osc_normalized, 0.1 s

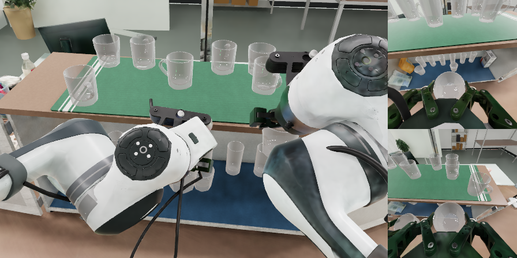R 353 -158 518, 70 0 -72, 2 -100 2, 79. L 357 45 394, 70 -10 -71, -16 -99 -1, 80. Camera -177 1 903, 79 3 -61, 6 -100 2

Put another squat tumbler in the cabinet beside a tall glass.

[0.003, 0.007, -0.083, 0.000, 0.000, 0.000, 0.12, 0.009, 0.002, -0.062, 0.000, 0.000, 0.000, 0.08]
